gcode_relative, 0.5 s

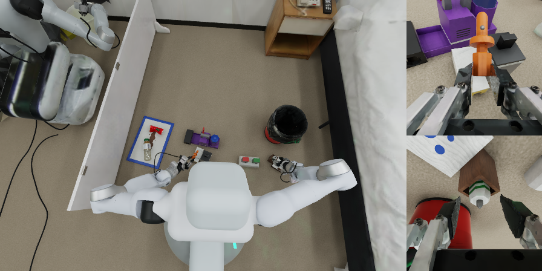R 349 -503 101, 49 13 -86, -24 97 0, 51. L 319 109 133, 59 -58 -56, -62 -77 15, 22. Camera 29 30 1491, 32 1 -95, 5 -100 0

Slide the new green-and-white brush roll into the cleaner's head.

T1 G91 G1 X4.0 Y0.8 Z-6.6 A-0.4 B-0.2 C0.0 S0.0
T2 G91 G1 X0.0 Y0.0 Z0.0 A0.0 B0.0 C0.0 S0.0
